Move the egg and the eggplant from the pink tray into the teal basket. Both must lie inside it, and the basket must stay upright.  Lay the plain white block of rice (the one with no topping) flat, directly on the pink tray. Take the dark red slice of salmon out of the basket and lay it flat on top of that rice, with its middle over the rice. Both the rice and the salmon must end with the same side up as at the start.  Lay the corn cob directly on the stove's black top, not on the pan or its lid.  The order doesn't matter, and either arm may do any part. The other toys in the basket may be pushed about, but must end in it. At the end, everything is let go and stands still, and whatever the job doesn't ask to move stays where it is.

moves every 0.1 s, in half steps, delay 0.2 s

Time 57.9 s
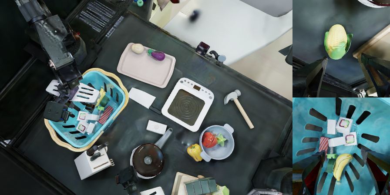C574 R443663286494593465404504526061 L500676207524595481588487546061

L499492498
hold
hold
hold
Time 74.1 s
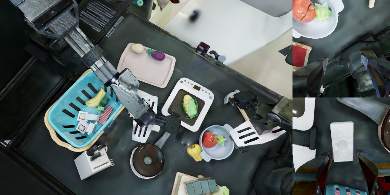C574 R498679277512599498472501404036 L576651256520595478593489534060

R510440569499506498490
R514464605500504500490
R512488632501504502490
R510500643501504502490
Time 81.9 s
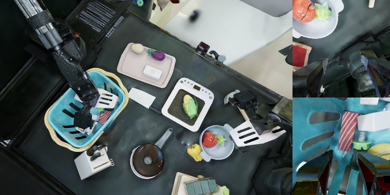C574 R462683292519597485407522528034 L576651256520595478593489534060

R497516502
R494518506
R494520509
R492522510
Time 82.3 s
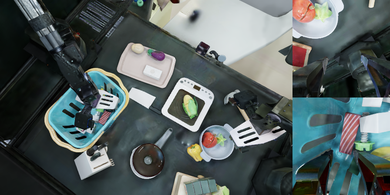C574 R462685291520597484407523528034 L576651256520595478593489534060

R497512502
R498506501
R500500500
R500500500500500500500
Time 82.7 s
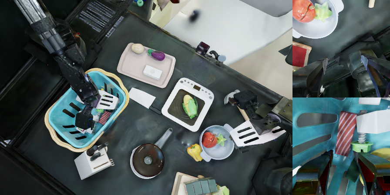C574 R462687292519597485407522528034 L576651256520595478593489534060

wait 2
R500500500500500500476
R500500500500500500476
R500500500500500500485
R500500500500500500485
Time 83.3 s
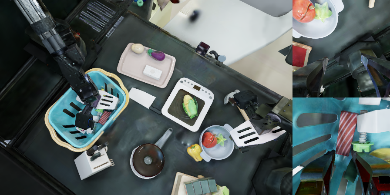C574 R462687292519597485407523529026 L576651256520595478593489534060

R500500500500500500485
R500488500
R500476500
R501460497
R503446493
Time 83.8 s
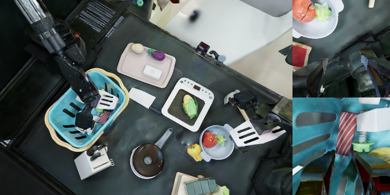C574 R461687293518597486407522529026 L576651256520595478593489534060

R505456490
R505474490
R505486490
R507486489
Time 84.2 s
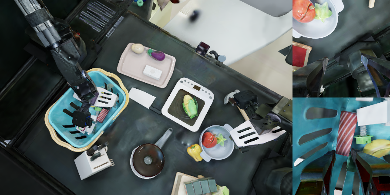C574 R461682294518597487407521529026 L576651256520595478593489534060

R507486489
R507486489
R504490491
R502496496
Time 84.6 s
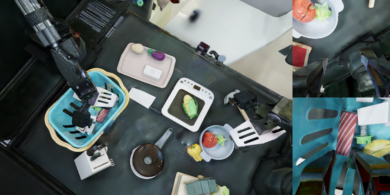C574 R461681293518597486407522529026 L576651256520595478593489534060

R501496494
hold
hold
hold
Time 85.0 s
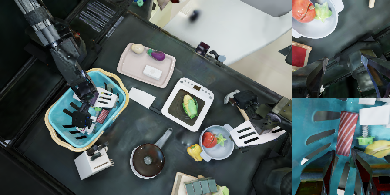C574 R462680292519597485407522529026 L576651256520595478593489534060

hold
R498486501
R500470500
R500436500500494500490
R500408500500490500490
R507382507500468500490
